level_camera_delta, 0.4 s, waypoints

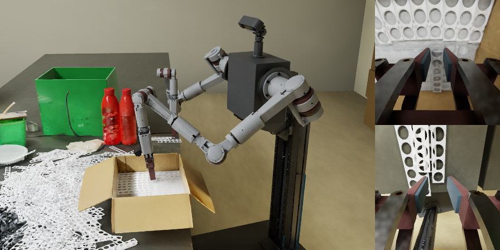R -70 811 2093, 0 100 -8, 2 8 100, 31. L -138 763 1517, 14 99 2, -12 0 99, 20. Camera 839, 0 34 94, 100 0 0

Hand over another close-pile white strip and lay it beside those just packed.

R500512500500500500486 L500500500500499500509
